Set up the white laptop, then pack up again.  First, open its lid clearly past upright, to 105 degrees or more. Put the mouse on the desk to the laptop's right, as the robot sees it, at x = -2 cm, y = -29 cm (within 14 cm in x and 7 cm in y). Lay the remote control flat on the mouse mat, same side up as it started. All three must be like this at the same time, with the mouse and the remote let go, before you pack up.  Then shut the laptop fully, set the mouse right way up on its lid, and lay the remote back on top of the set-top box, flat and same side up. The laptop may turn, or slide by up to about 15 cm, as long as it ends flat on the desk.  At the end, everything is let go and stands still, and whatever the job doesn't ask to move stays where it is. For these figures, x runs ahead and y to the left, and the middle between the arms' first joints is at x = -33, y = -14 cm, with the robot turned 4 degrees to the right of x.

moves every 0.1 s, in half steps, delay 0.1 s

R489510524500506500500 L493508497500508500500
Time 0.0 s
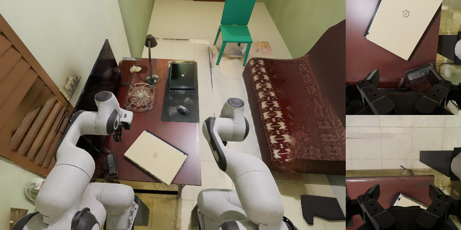C556 R558731360500600496495496400085e553644244 L422727366500600501495501400085e417645246

R479520545502512501500 L488518493499514497500
R466530568501516503500 L480526490499522497500
R456542584499520504500 L475536486497526497500
R450548594497522507500 L473542486499530497500
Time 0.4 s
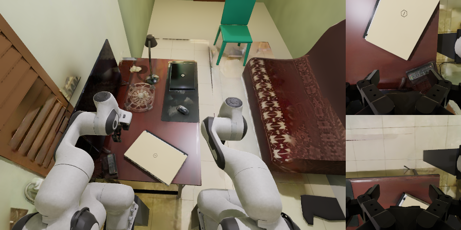C556 R556732365501600500491500400085e552643248 L421728365501600500490500401085e417645246

R459542576495518507500 L479536488498524499500
R460540579495518507500 L481536489500526500500
R457540580495520507500 L481538489500528500500
R452540589498524506500 L477540487500530500500
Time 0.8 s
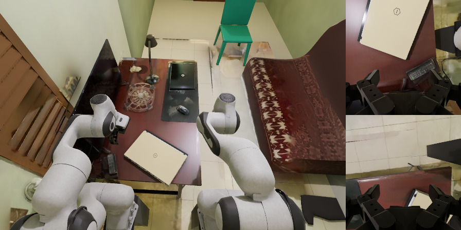C556 R551738375499600500483500401085e552639261 L418732363503600499479499402085e415645246

R458536574498520506500 L481536489498526499500
R456538578498520506500 L481536489498526499500
R455540579497520507500 L480536490498528499500
R452542589499522508500 L476540489498532499500
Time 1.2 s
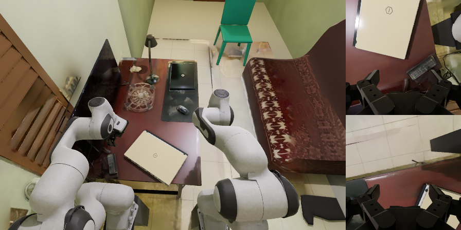C556 R546742385499600501475500403085e552637273 L415736362504600497468499405085e414645246

R458538574499518508500 L480536490500526500500
R456542578499520508500 L480538490498526499500
R455544581499522508500 L482540491498528499500
R452544589499524508500 L480542490498532499500
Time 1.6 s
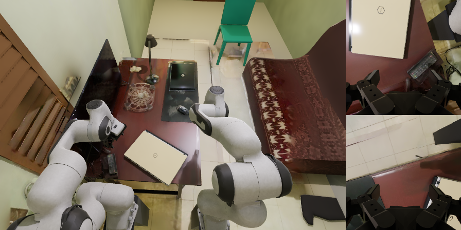C556 R541746396497600502466501406085e551637284 L412739360505600496457499410085e412646246

R458538574498518506500 L483538494498526499500
R456542578498518506500 L481538493498526499500
R455544581498520506500 L481540495498528499500
R454548589500522506500 L477544493496530499500
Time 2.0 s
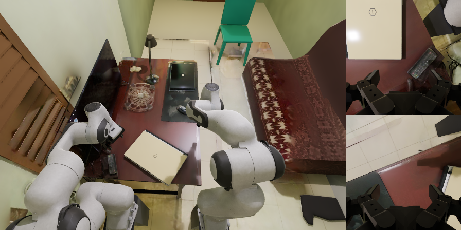C556 R537750404496600503459501409085e551638294 L410742359505600496447499415085e411646246

R461542575500518506500 L481540495496526499500
R462546578500520504500 L481540495496526500500
R462548580500520504500 L481540495496528500500
R458550589500522504500 L481542495496532500500
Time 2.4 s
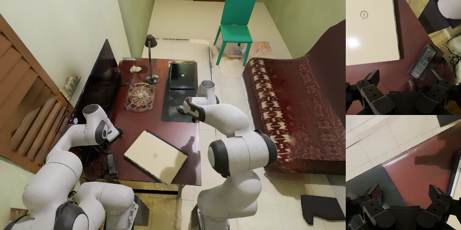C556 R531755416493600505450501413085e551641307 L407746357506600494437499423085e410645247

R464544574499518502500 L484538496496526499500
R464548578499518502500 L481542493496526499500
R465550583500518500500 L478548492496528499500
R464552591500520500500 L474552490496530500500
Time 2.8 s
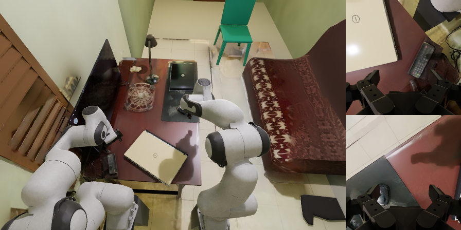C556 R526760425491599506443500418085e550646317 L405750356507599492428499431085e408645249

R471546577501516498500 L478546492497526501500
R473550579501516498500 L473556488496526500495
R473554584501516498500 L467566486496528499495
R471556589503518499500 L462576482496532499500
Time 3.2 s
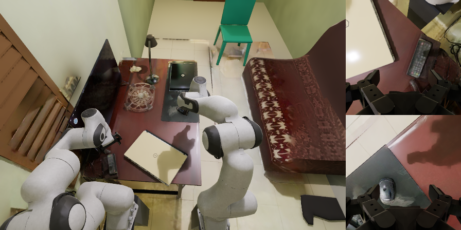C556 R521764434490599506437499422085e548651325 L402754355507599491421499438084e408644251

R477550579503514497500 L468568484496526499500
R476554581503514497500 L468566484496526500500
R475554578501514496500 L470562484496526500500
R475550578501516496500 L469560486496526500500
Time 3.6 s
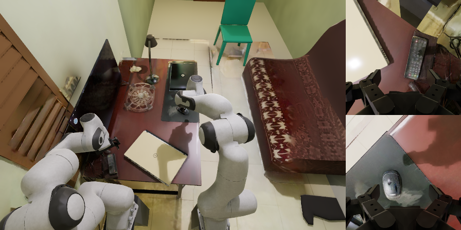C556 R516770445489599508431499428085e546659334 L397763352507599489414500449080e406642256

R477548573501514496500 L471558485496524500500
R485540558501510496500 L477548487496518500500
R491536548500508496500 L481540489497516501495
R495530541500508496500 L484534492497514501495
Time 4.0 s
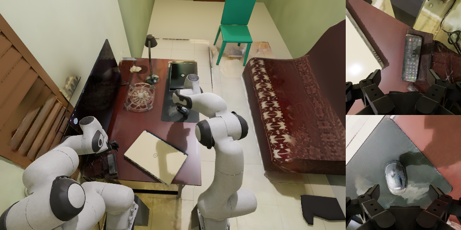C556 R512775453489599510427499432085e544666341 L394769351507599487410501457080e406641261

R497526535500508496500 L486532493497514501495
R497524531498508495500 L488530493497512501500
R497524526498506495500 L488530493497512501500e488496527
R497524525498506495500 L490528492497512501500e488496526
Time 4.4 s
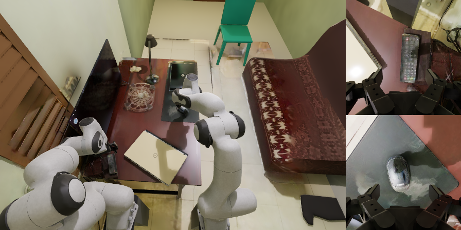C556 R510777457489599511425499434085e543670344 L392771350507599487408501461074e405640263

R497524525498506495500 L492528493497512501500
R498524523498506495500 L492526493497512501500
R500520517498504495500 L493524495497510501500
R501518513498504495500 L493522495499508502500
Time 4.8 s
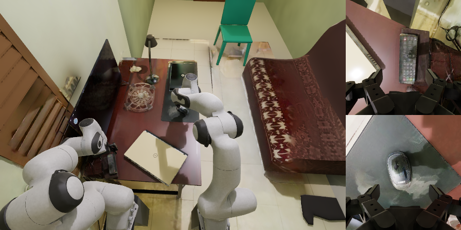C556 R509779460488599512424499435085e542672346 L392773350507599486407501464074e404640264

R505516508498502495500 L495518496499506502500
R506514507498502495500 L495516496499506502500
R507514505498502495500 L496516494497506501500
R507512505498502495500 L496516494497506501500
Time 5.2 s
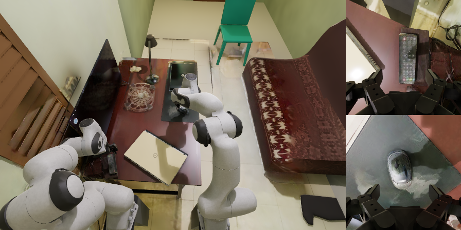C556 R509779461488599512424499436085e542673346 L391773350506599486407501464074e404640265

R505512504498502495500 L498514495
R502510505 L497512497
R501506503 L498506499
R499502502
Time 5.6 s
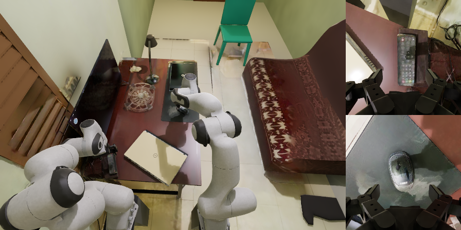C556 R509781461490599511423499436085e541674347 L391775349506599485406501466074e404640267

hold
R501496498 L499496502
R501496498 L499496502
R501498498 L499496502
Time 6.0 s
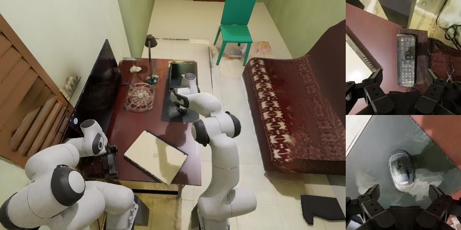C556 R509781462491599511423500436085e541675348 L391776349505599485406500467074e404639268

R501498496 L499496502
L499496502
L499496502
L499496502
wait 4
R503508499500490500500 L501514496
R506516502500480500500 L500528496
R507528505500470500500 L498552493
R508540507500464500500 L498574489
R503558510499472502500 L497586484
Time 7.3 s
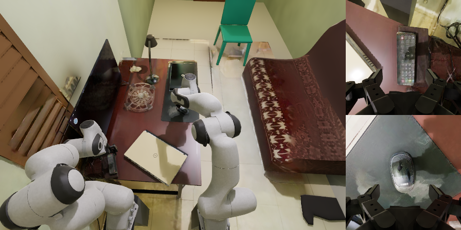C556 R510782461492599510428501430085e541676348 L390778350506599487406501466074e404639270

R498570512500482504500 L497590484
R492576516500490504500 L500578487
R490578522502492505500 L501566492
R488574526504494506500 L500556494
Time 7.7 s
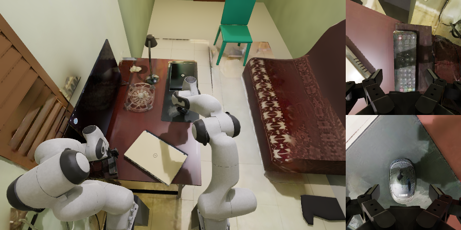C556 R512791460492599507434500425085e542679350 L390788348506599487406501467074e405638282

R488568527507494505500 L500548494
R488546526507494505500 L498536495
R489528524507494505500 L498524495
R488512521505494504500 L498516495
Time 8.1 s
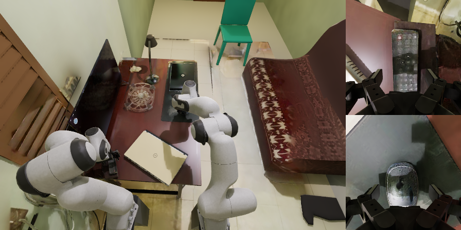C556 R512799460492599507434500425085e541684353 L391793348506599486405501468074e406638291

R488504521505496504500 L499510497
R489504519505496504500 L500508500
R489506517505496504500 L500508500
R493508514503496503460 L499508497499498502460
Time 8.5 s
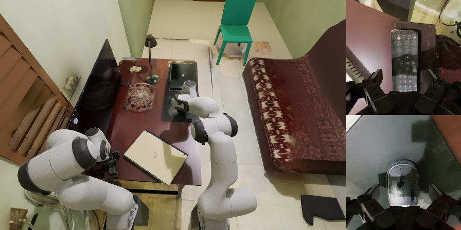C556 R511799461491599508434500424085e541685353 L390794348506599486406501467074e407638293

R496510511503498503460 L499508497499500502460
R499508508501498503460 L499506497499500502460
R500504504501500503460 L501504498499500502460
R502502501499500502460 L503502499500500500460
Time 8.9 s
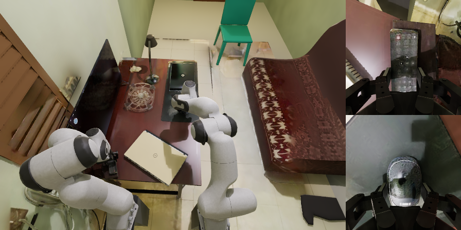C556 R510800463490599509436500424057e541687354 L390794348505599486406500467044e407638294

R501502498500500500460 L503500499500500500460
R501502498500500500460 L503500499500500500460
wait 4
R501492498 L504478500
R501482498 L506454502
R501468498 L519430513500498500490
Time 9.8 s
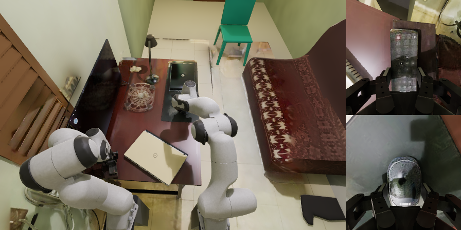C556 R510800463489599509436500423057e542687354 L390794348505599486406500467044e407638294

R501456498 L530408528501492498490
R501450498 L530404535505492498490
R501438496 L538412546505490498490
R501432492 L544426553504486500490
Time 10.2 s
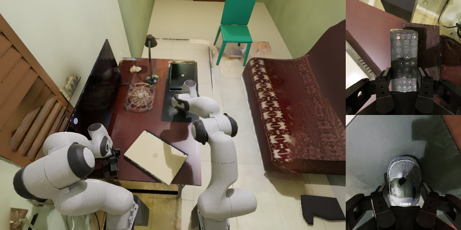C556 R510799464489599510436501423057e542687354 L394788350505598483406499467044e406638287

R502432488 L545440551502486501490
R502434484 L553450552500486500490
R503440482 L552458549500488500490
R503448480 L545462545498488499490
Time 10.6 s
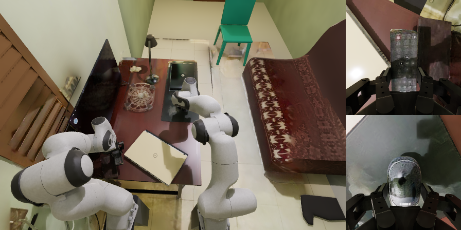C556 R510792466489599511436502423057e542684352 L402781359506599486407500462044e406638283

R503454480494500500490 L535468539498488499490
R501460479494502500490 L520474527497490501490
R501464479494502500490 L512478524497490501490
R501464479 L510480519495492502490
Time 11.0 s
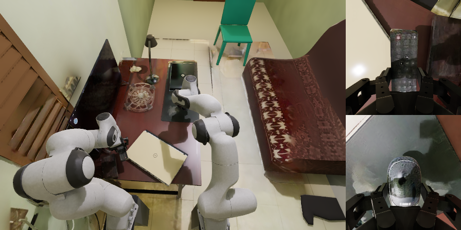C556 R510789466489599511436502423057e542682352 L408778364507599488408502460044e407637284

R501464479 L508482518495492502490
R501464479 L510482519495492502490
R501464479 L510482519495492502490
R501464479 L508482518496492500490
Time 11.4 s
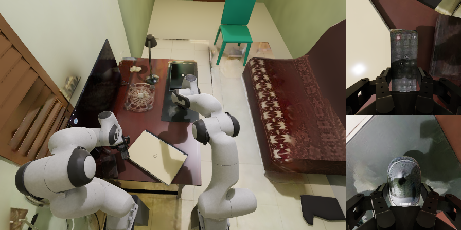C556 R510787466490599511436502423057e542681351 L410777366507599488409501458044e408637285

R501466479 L506482517496492500490
R501468479 L503484514496494500490
R501470479 L499484508495494502490
R501472479 L498484506495494502490
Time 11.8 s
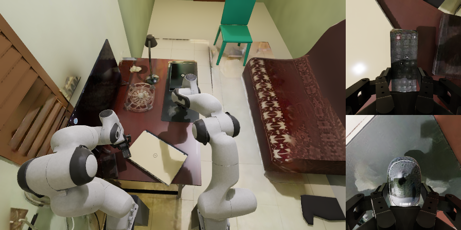C556 R510786466490599511436502423057e542681351 L412777368507599488410502457044e408637287

R501476481 L496484505495494502490
R499484485 L496484505497494501490
R499494487 L496484505497496501490
R499502491 L496486505
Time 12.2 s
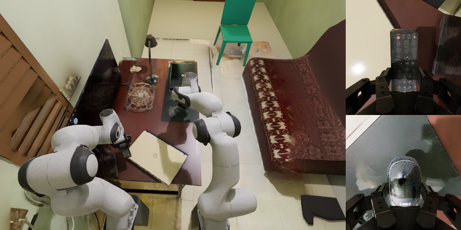C556 R510782464490599509436501423057e543678350 L412777368507599487410501456044e409637287

R498506495 L497490501
R498506499 L498494499
R499502504 L499496497
R500500506 L497498497
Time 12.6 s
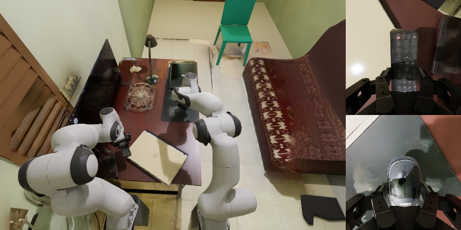C556 R510783462490599508435499424057e543677349 L412775369507599486411500455044e409637287

R499498508 L497498497
R499498508 L497498497
R499498508 L497498497
R500500506 L497498497
R500500506 L497498497
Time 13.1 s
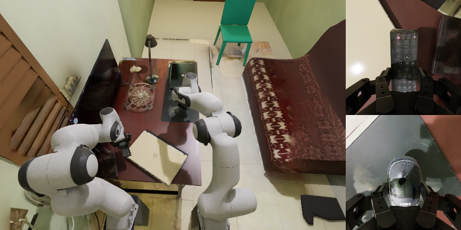C556 R510783462490599508435499424057e543677349 L412775369507599486411500455044e409637287

R499500504
hold
hold
hold
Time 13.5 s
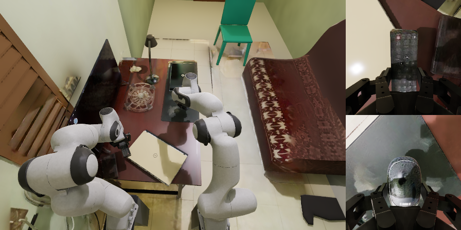C556 R510783463489599509435500424057e543677349 L411775369507599486411500455044e409637287

L503498497
L503498497
R502500490500490500490 L515498510500496500490
R505500476500482500490 L528500523500492500490
R511500453500468500490 L548502543500484500490
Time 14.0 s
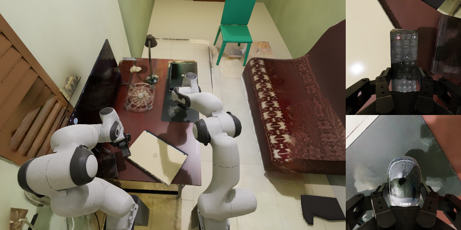C556 R510782463489599509436500423057e543677349 L412775369506599486411500455044e409637287

R515498431500458500490 L564502564501478498490
R516496429499462502490 L559506565498480499490
R517492421499460502490 L560514574497480501490
R516490416499458502490 L562522581495478502490
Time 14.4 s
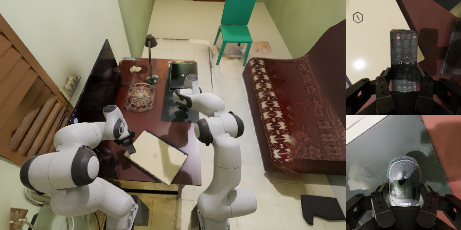C556 R512783458488599507449500414057e545674347 L419772374509599489414502448044e410637288

R515490420500460500490 L557526577495480502490
R514492416500458500490 L562528585494478504490
R516492412500456500490 L565530588494478504490
R514492418500458500490 L561528583496478505490
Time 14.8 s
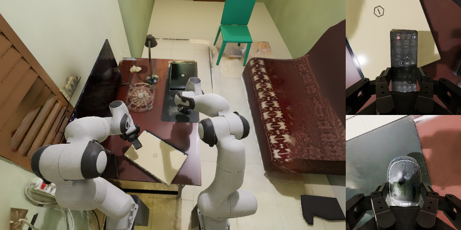C556 R514783449487599505466500406057e548668343 L427772382511599489420502440044e415638295

R514492416500456500490 L567528585497478503490
R517492415500454500490 L570528586495476502490
R515492420500458500490 L564528579495478502490
R516492418500458500490 L567528583495478502490
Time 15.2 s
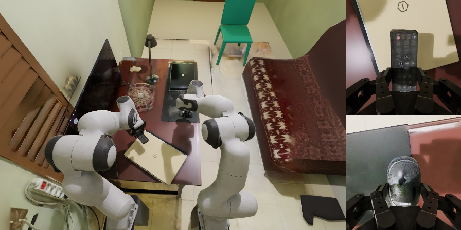C556 R516782440486599502485499401057e550662339 L436772392511599491426502433044e421639303

R516492416500456500490 L572530587495478502490
R515492420503458499490 L568530581495478502490
R516492418503456499490 L572532582495478502490
R515492414503454499490 L575532586496476500490
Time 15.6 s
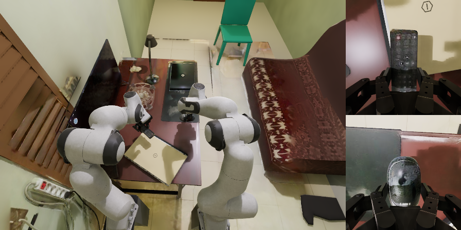C556 R518782431486599499504499400057e553658334 L444772401512599491433502426044e426642310

R515492420500458500490 L571532580496478500490
R516492418500456500490 L574532583497478501490
R516492416500456500490 L577532584497478501490
R515492420502458501490 L573532579497480501490
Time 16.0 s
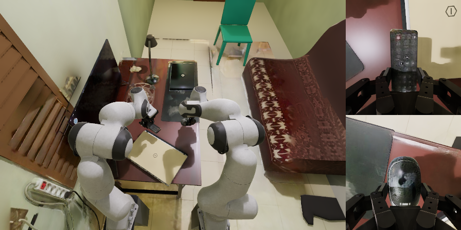C556 R520781423486599496524499403057e554654330 L453772410513599493441502419044e432645316

R516492418502458501490 L577534580496478500490
R517492415502456501490 L580534583496478500490
R515492420501458498490 L575536579496478500490
R516492418501458498490 L580536583497478501490
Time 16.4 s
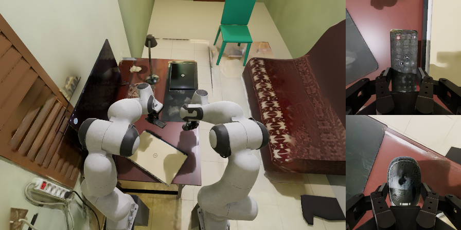C556 R522781414487599493542500409057e555650325 L462772419514599494450501413044e437649322

R516492416503456499490 L584538585497478501490
R516492423502458501490 L578536578497480501490
R517494421502456501490 L583538580496480499490
R519496422503454499490 L584538583496478499490
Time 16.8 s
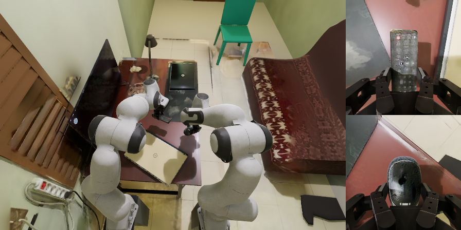C556 R524781405488599491559500419057e555647319 L470772428514599495459501409044e442654328

R517498427503458499490 L580538577498480499490
R514506433503464499490 L583540580498480499490
R512514438501468498490 L589542582498478499490
R511518447501474498490 L583544574498480499490
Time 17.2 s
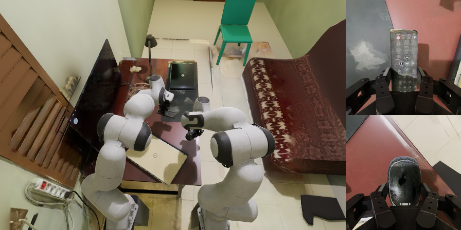C556 R526781397490599489573500432057e554645315 L478772437515599496469501405044e446660334

R510532457500480500490 L583562574498480499490
R508544467503486499490 L582578571498480499490
R507538475503490499490 L569576556498484499490
R505542481501492498490 L558594545498492499490
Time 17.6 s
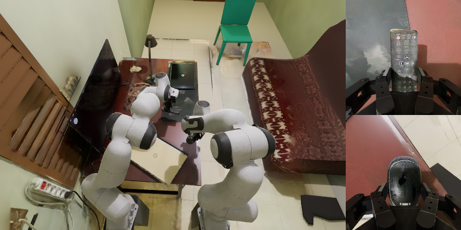C556 R527785392491599489577500436057e554644314 L486775446515599498479501402044e450668339

R505542487499492497490 L549606533
R505546491499490497490 L540610524
R507550492499490497490 L535612520
R507552494501492498490 L532598518
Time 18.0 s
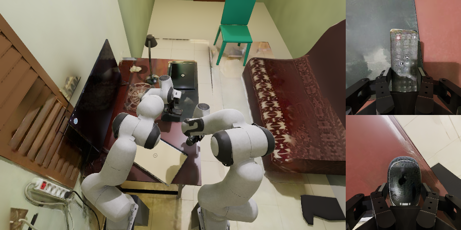C556 R527789391490599489577501436057e555646317 L490785449514599497481499402044e453676344

R507552494501492498490 L527582519
R505552493500492496490 L527570519
R503552493500492496490 L528564517
R500540494500492496490 L528554517
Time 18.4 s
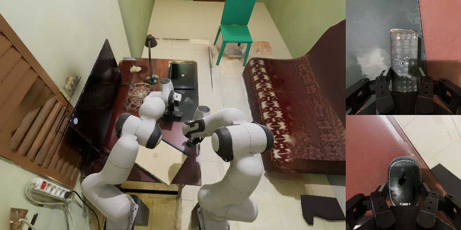C556 R527795391489599489577501437057e556648321 L490792449513599496481499402044e454681346

R498528495500494496490 L527548514
R499516497500494496490 L527542514
R498510499501494496490 L527540512
R500508500501494496519 L527540512501500496525
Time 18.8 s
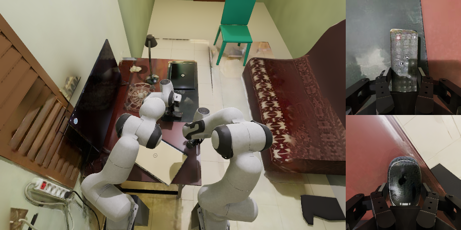C556 R527798390489599489578501437057e557650323 L490794449513599496482499402044e454682347

R500508500501494496519 L527540512501500496525
R499508497500494496519 L522540510501500498525
R499508497501496498514 L514534507503502499518
R498506499 L506526502502502501507
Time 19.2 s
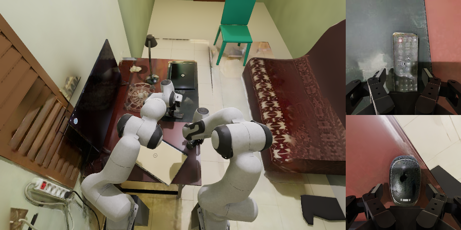C556 R528798391491599489579500439075e557650323 L493796451516599497482500402066e455685348

R500506500 L501512498
hold
L497490497e492490499
L497490497e492490499
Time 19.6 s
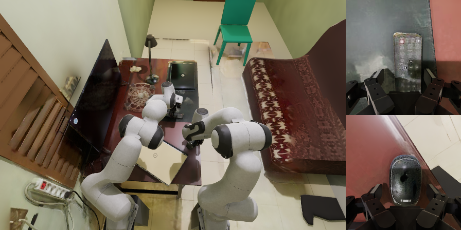C556 R527799390491599489579500439077e557650324 L494800451515599497482500402070e456688349

L495492496
L494492493
L494492493
R502470501 L491464495
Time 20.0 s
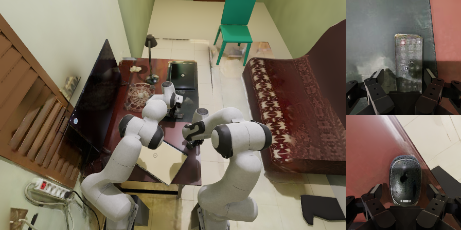C556 R527799390491599489579500439077e557650324 L494799452516599498482501402070e456687349

R501440503 L489436494
R490408486503498497495 L471402491
R477382464507496494495 L452380486
R461400434514494492483 L424396480493498502500
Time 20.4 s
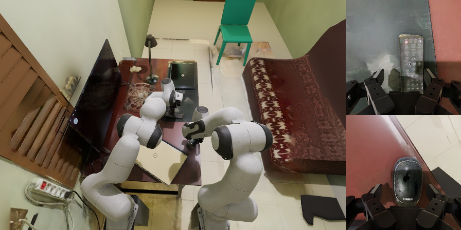C556 R527796392492599490580501439077e556649322 L494793454516599500480503402070e454685348

R451430407517492489488 L406422478493498502500
R450464387519494488489 L396452476493498502500
R465484404514498490500 L420482474493498502500
R470492410516498491489 L422492475495500502500
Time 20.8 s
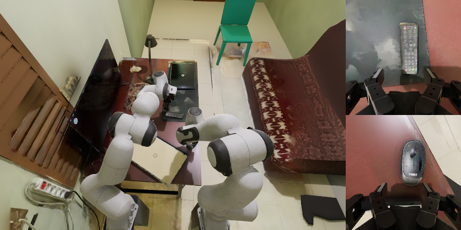C556 R518784385497600499583502444060e550642307 L481778454516599500482503402070e448674345

R471492417519496488489 L422490475495500502500
R466492415522494487489 L412486478
R476492427518496487500 L428484482
R475490424519494488488 L422482481
